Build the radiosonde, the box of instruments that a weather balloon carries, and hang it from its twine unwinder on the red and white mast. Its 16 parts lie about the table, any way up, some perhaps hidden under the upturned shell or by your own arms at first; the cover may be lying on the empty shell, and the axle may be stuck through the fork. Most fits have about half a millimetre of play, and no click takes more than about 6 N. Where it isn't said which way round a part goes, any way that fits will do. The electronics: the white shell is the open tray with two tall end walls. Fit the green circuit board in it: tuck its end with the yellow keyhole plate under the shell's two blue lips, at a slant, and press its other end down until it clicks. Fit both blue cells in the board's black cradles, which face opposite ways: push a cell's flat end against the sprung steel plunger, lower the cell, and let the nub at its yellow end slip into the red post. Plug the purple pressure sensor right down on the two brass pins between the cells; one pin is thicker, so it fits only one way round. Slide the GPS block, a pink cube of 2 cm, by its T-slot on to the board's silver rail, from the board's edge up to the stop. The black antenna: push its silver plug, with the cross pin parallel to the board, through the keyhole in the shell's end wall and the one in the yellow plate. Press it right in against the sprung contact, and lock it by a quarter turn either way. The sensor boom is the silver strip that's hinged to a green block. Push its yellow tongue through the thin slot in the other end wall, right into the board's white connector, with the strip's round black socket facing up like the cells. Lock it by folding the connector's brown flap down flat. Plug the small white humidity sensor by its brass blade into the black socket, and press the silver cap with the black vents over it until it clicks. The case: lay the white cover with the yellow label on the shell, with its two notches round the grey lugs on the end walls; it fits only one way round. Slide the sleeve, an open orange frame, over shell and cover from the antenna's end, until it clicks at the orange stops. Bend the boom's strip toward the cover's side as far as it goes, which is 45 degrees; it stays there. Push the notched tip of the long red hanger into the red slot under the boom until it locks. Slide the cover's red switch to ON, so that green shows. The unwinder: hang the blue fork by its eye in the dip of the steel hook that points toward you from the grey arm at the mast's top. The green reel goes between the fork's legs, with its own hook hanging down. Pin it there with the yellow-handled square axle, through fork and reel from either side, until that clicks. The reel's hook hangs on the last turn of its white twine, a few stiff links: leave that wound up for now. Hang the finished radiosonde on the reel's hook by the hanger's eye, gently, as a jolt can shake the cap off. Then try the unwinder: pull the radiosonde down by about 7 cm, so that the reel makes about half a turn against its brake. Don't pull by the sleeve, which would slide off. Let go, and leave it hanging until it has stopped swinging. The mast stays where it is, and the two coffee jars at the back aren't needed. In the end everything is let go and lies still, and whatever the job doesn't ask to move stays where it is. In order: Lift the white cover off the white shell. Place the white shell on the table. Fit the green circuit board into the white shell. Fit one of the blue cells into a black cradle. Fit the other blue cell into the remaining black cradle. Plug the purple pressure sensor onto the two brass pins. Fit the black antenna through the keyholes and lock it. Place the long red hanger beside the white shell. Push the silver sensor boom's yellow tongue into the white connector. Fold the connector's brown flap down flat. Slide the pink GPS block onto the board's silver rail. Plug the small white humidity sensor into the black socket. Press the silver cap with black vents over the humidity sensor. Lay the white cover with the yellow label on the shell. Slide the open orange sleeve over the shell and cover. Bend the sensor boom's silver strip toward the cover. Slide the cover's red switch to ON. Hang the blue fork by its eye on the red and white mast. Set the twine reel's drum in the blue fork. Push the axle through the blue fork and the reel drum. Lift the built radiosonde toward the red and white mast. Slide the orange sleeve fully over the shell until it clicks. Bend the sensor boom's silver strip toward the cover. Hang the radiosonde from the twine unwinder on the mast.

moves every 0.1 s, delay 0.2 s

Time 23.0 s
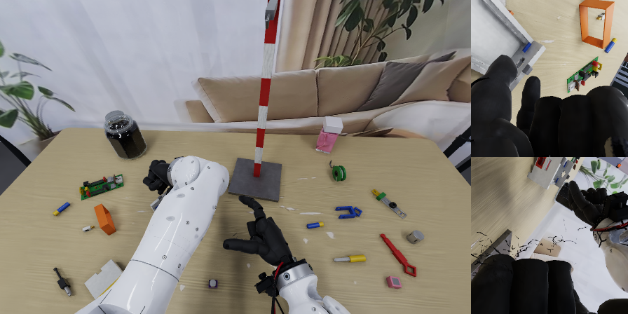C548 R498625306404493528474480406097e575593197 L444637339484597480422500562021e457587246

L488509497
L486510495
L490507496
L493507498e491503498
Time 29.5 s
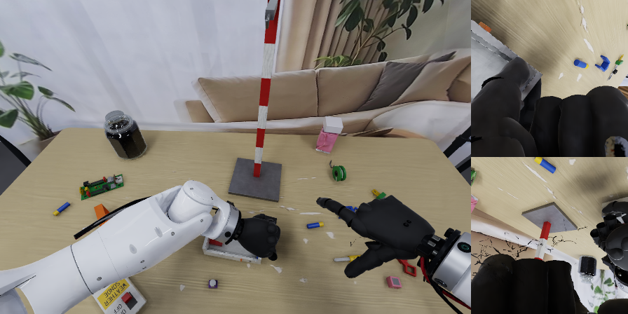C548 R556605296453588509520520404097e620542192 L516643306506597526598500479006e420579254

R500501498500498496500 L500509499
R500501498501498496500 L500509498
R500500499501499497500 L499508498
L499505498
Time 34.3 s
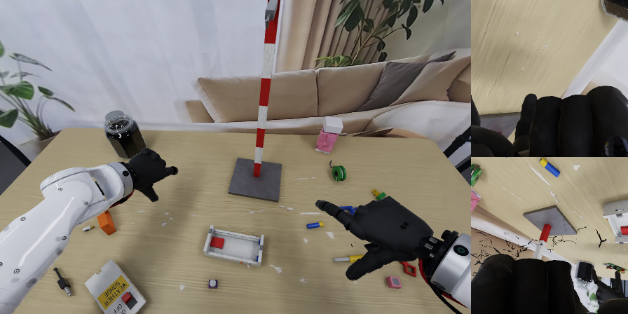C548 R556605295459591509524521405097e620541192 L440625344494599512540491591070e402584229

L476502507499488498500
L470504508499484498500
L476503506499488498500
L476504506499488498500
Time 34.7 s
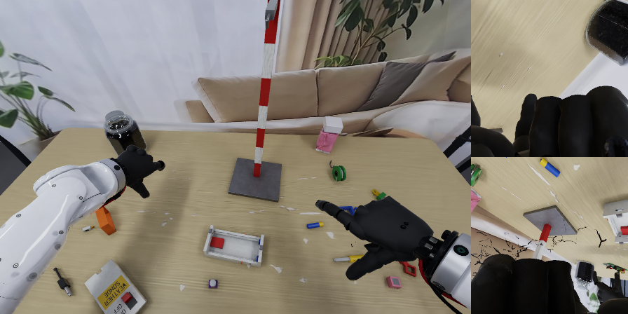C548 R556605295459591509524521405097e620541192 L430626348494599509521492597070e404585229

L469505508499484498500
L476503506499488499500
L476503506499488498500
L469505508499485498500
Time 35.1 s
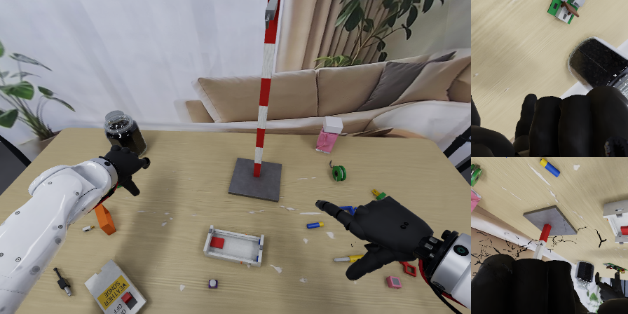C548 R556605295459591509524521405097e620541192 L419628350495600506502494600070e406586230

L475504506499488498500
L476504506499488498500
L470506507499484498500
L475505505499488499500
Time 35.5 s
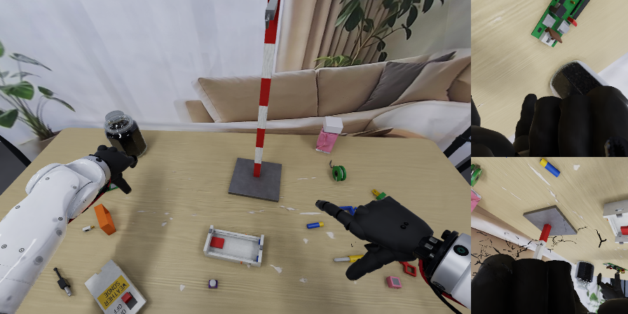C548 R556605295459591509524521405097e620541192 L409631352496600504485496599070e408586233

L478505504499489499500
L475506504499488498500
L475506504499488498500
L486503503500493499500
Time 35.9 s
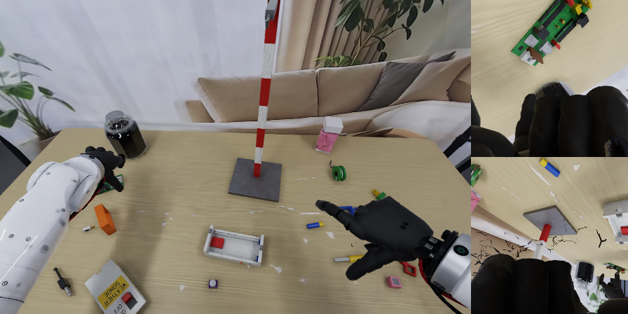C548 R556605295459591509524521405097e620541192 L399633354497600502467498594070e410586236

L489503502500494500500
L488504501500494499500
L487503501500494499500
L489502502500495499500
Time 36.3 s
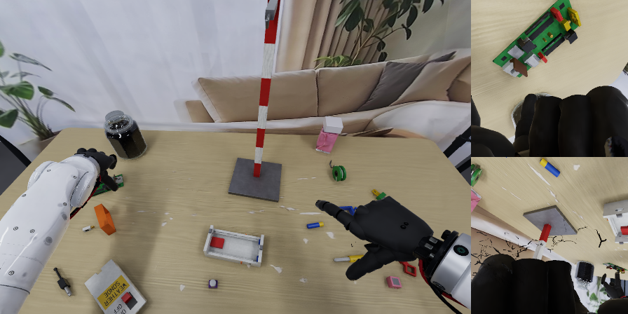C548 R556605295459591509524521405097e620541192 L393635355498600501457499590070e412585239

L492502502500496499500
L492502501500496500500
L492502501499496500500
L493501501499496499500
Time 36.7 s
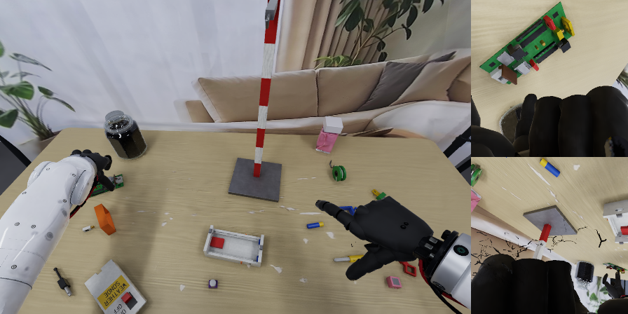C548 R556605295459591509524521405097e620541192 L389637355499600500451499587070e412585241

L494500502500497499500
L496500501
L498500501
hold
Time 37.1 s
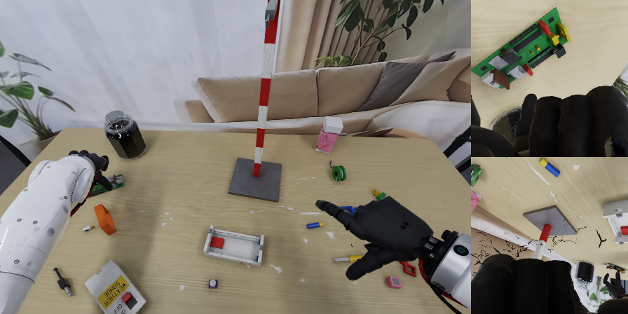C548 R556605295459591509524521405097e620541192 L387638355500600499447501585070e413584242

hold
L499498501
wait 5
L492509503
L486516506
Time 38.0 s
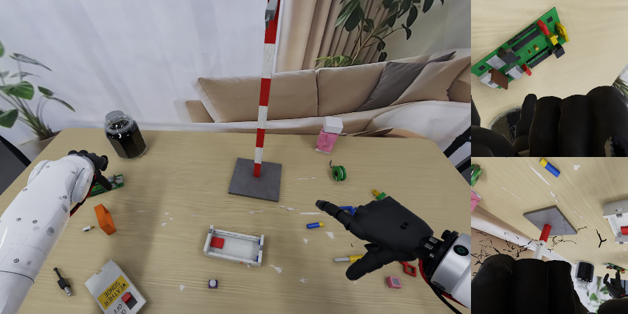C548 R556605295459591509524521405097e620541192 L386638355500600500447500585070e413584243

L488515503
L491512503500499500500
L492512504
L493513503
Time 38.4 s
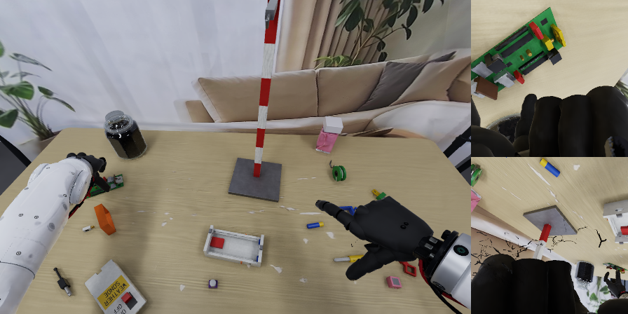C548 R556605295459591509524521405097e620541192 L382642357501600500446500584070e413582246

L495510502
L498508501500500500488
L500508501500500500488
L502508500500500501495
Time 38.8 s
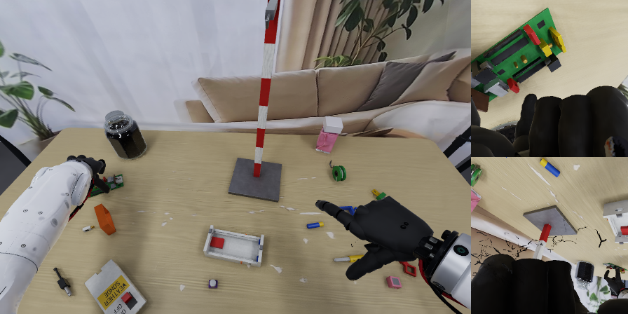C548 R556605295459591509524521405097e620541192 L379646359501600501446500584068e414580249

L504505501
L506502503
L506500503
L504500502500500500460
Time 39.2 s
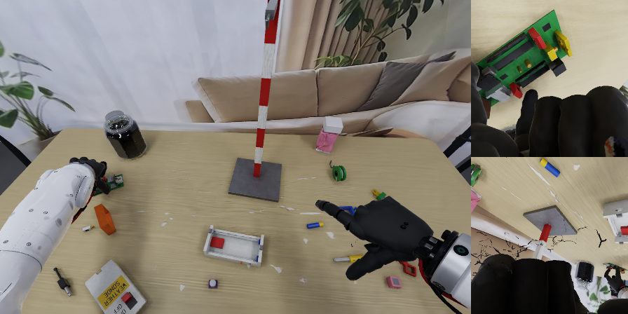C548 R556605295459591509524521405097e620541192 L380648359500600501446499584061e415580250

L501501500499500500460
L501501500499500500460
L501500500500501500460
L501501500500501500460
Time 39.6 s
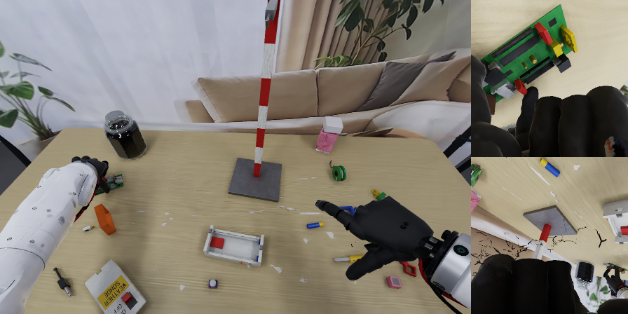C548 R556605295459591509524521405097e620541192 L381648360501600501445499584054e415580251

hold
hold
hold
hold
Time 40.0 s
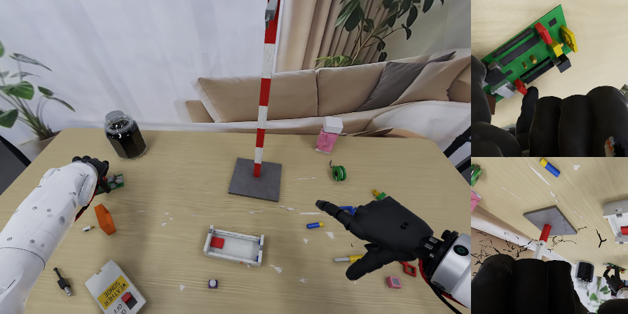C548 R556605295459591509524521405097e620541192 L381648360501600501446499584054e415580251

L500485499
L500470499
L511461493503506502490
L522463484505512504490
L528476477504515504490
L528483478504514504490
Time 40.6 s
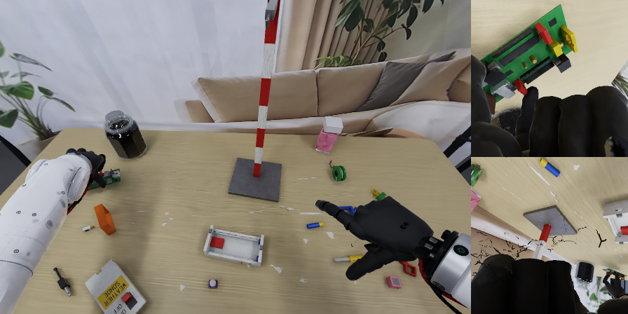C548 R556605295459591509524521405097e620541192 L385637358499600502451498587054e412583244

L524488481503512503490
L524490481503513503490
L526488480504514504490
L523490483504512503490
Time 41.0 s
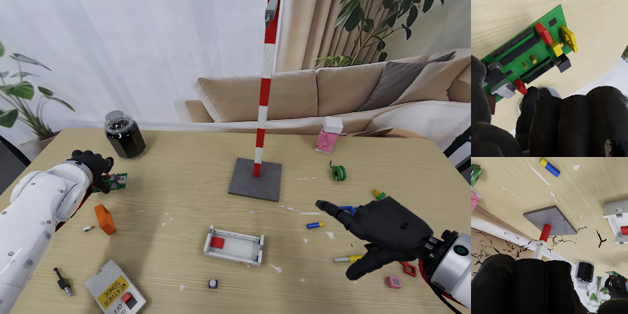C548 R556605295459591509524521405097e620541192 L395631349495600507469492595054e407587229

L524491483503513502490
L527491481503515503490
L524492484503512503490
L524492484503512502490
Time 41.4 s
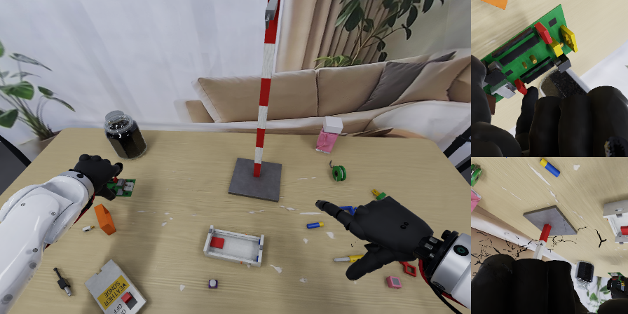C548 R556605295459591509524521405097e620541192 L405627342493599513488486598054e403586219

L528491482503515502490
L523493484503513502490
L524494484503513502490
L528493482503515503490
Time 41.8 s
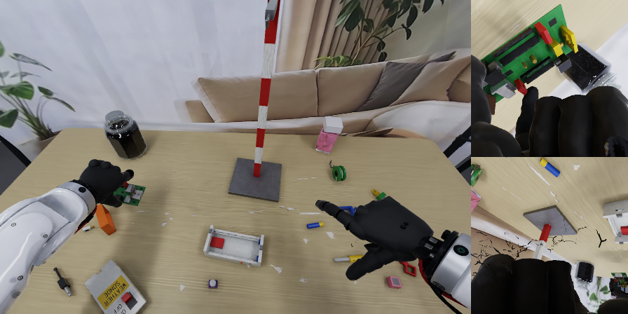C548 R556605295459591509524521405097e620541192 L416624336492598519507482598054e399584212

L524494485502512502490
L524495485502512502490
L529494484502515502490
L525495486502513502490
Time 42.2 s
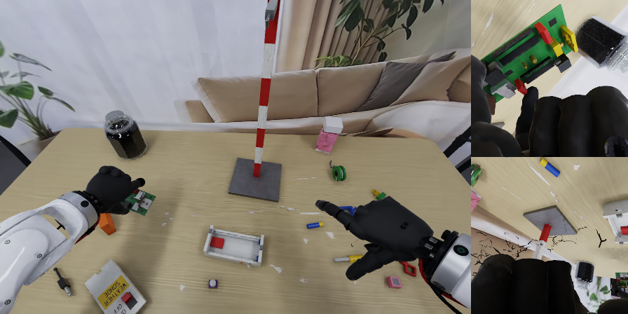C548 R556605295459591509524521405097e620541192 L425622330493597524525479594054e395581207

L524495486502513502490
L529496484502515502490
L525496487501513501490
L525497487501513501490
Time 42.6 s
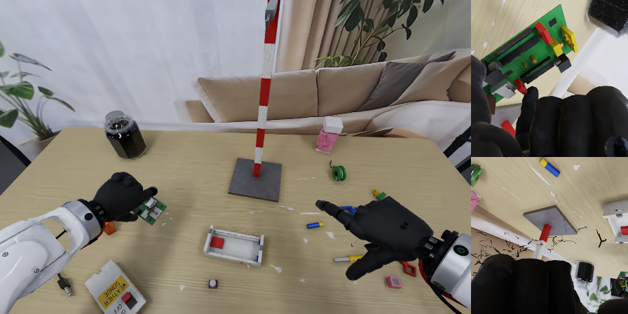C548 R556605295459591509524521405097e620541192 L436620324496596527544477587054e392578205

L529496485502515501490
L525496487501513501490
L524497488501513501490
L529496488502515502490
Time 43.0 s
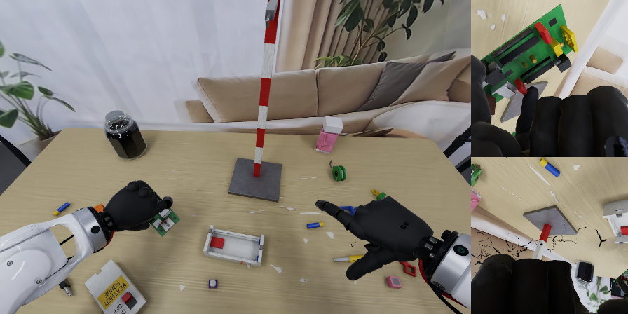C548 R556605295459591509524521405097e620541192 L447620318500596529560477577054e389576205

L525497489501512501490
L526497490501513501490
L530498488501516501490
L525498490501513501490
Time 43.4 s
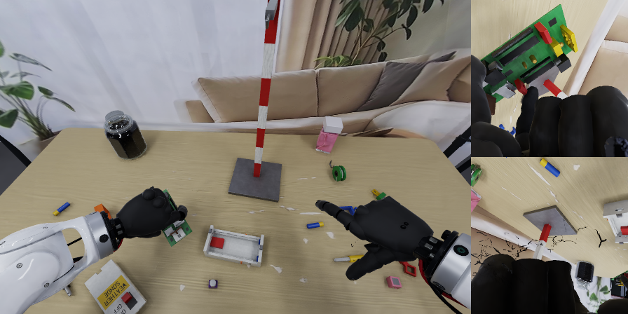C548 R556605295459591509524521405097e620541192 L457619313503596529574478564054e388575208

L525499491500512501490
L530500489500515502490
L526499491500513501490
L526500492500512501490
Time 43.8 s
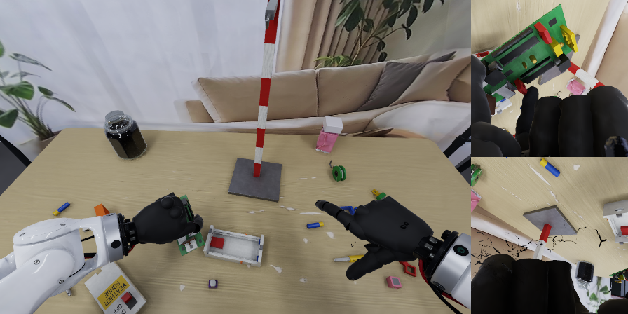C548 R556605295459591509524521405097e620541192 L468619308507596528585480548054e388575212

L531502490500515501490
L528501491500513501490
L527501493499512501490
L531503491499514502490
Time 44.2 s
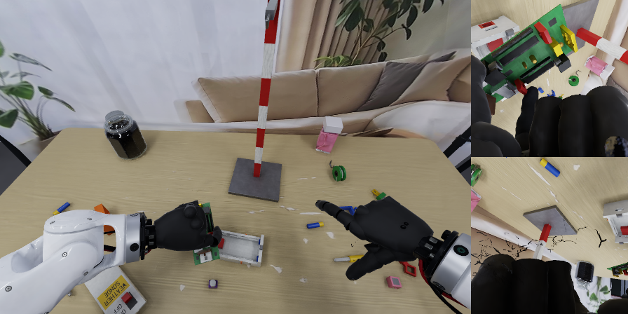C548 R556605295459591509524521405097e620541192 L479621303510596526593482531054e391577219

L528502493499512501490
L528502493499513501490
L532504492499515502490
L529504493499513502490
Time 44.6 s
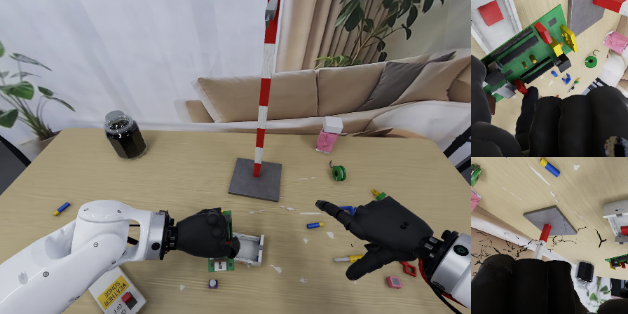C548 R556605295459591509524521405097e620541192 L489622299512597522598485514054e396579227

L529505494498512502490
L532507493498514503490
L530505494498512502490
L529506495498512503490e519493532
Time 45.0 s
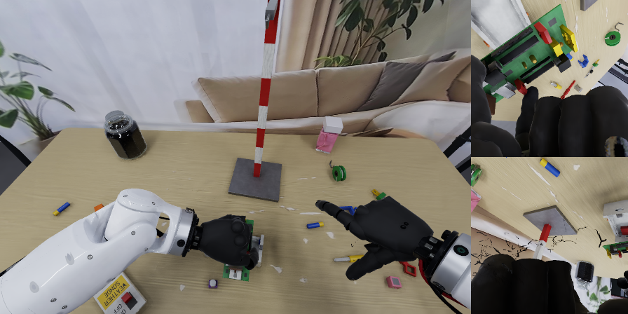C548 R556605295459591509524521405097e620541192 L501625296512598516599488495054e403581237

L532508494498514503490e523491536
L530507494498513503490
L530509495498512504490
L532511495497513504490
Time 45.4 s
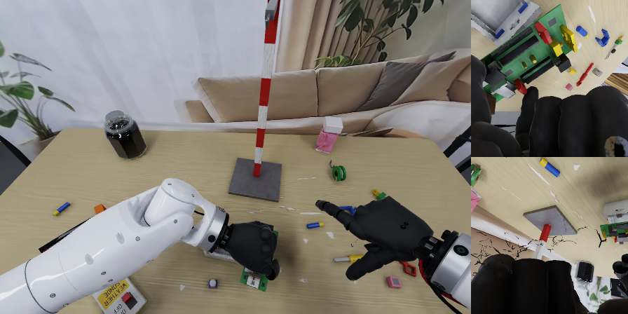C548 R556605295459591509524521405097e620541192 L513629292511599510597492477054e412579249

L532510495497512504490
L530513497497511504490
L532515497497512505490e545482527
L530514498498511505490e548480524
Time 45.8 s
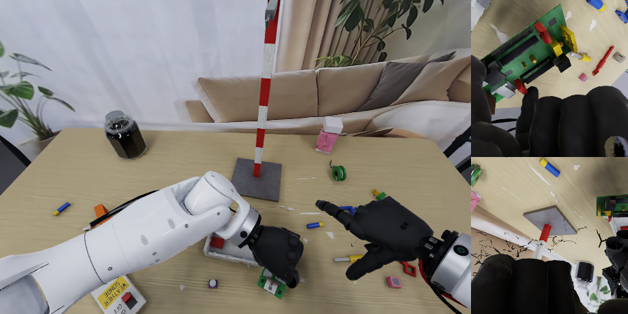C548 R556605295459591509524521405097e620541192 L524633290507600505593495463054e424577258

L519508501499507503490
L510512501500504502490
L507516501500503501490
L508515499499503501490
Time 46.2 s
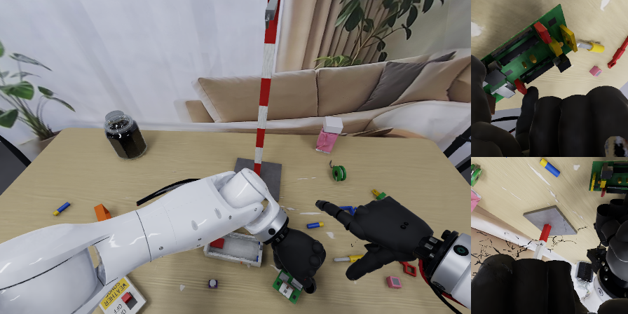C548 R556605295459591509524521405097e620541192 L535638288502600500587498450054e441571267

L506511500
L505508501500501501490
L504505500
L503505500
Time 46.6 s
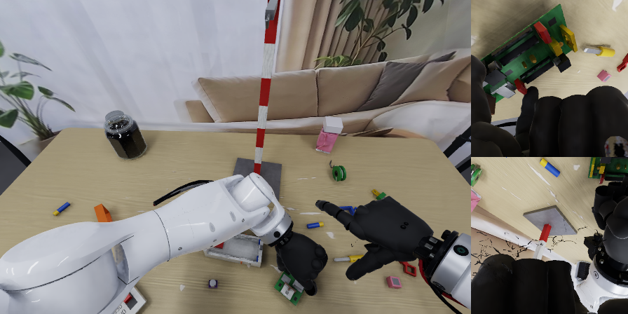C548 R556605295459591509524521405097e620541192 L537644288500600499585500447054e449570267

L502505500
L501507500
L501507499
L501506499
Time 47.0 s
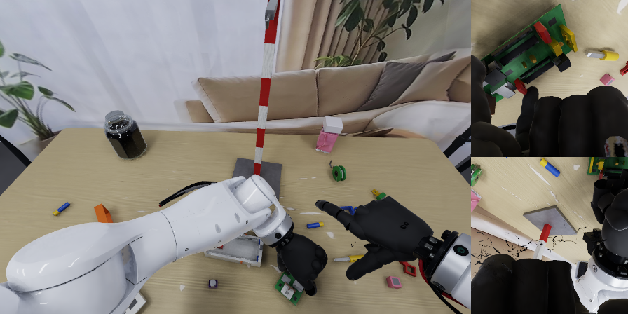C548 R556605295459591509524521405097e620541192 L538647289500600500585500447054e452570266

L501502499
L502500499
L502499499
L502499499
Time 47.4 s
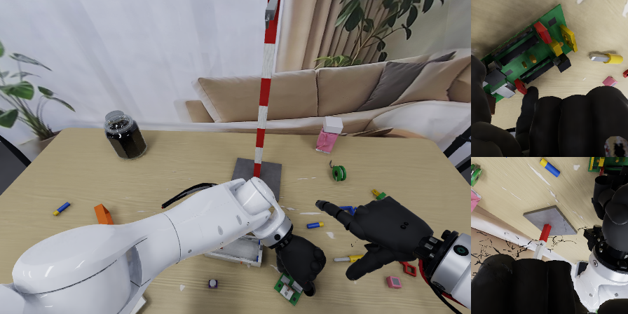C548 R556605295459591509524521405097e620542192 L538648289499600500585500447054e453570266

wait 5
Re495512492
Re489524485
Re485530482
Re483531483
Re485526487
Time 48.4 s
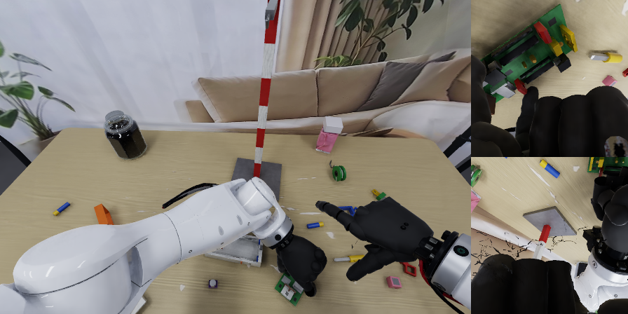C548 R556606295460591509524520405097e618546189 L538648289500600500585500447054e453570266

hold
hold
hold
hold
